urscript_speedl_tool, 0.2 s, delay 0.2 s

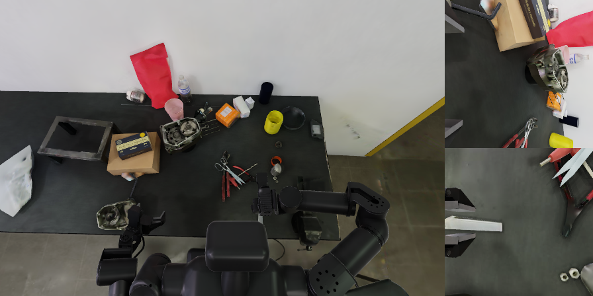R 166 1151 202, 4 100 -2, 100 -4 1, 31. L -299 1082 207, 23 58 78, 96 2 -29, 107. Camera 1219, 0 91 41, 100 0 0

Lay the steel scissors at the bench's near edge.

speedl(in_tool([0.242, -0.075, -0.002, 0.18, 0.03, -1.05]), a=5) # right
rq_move(195) # right
speedl(in_tool([0.000, 0.000, 0.000, 0.00, 0.00, 0.00]), a=5) # left
rq_move(0) # left
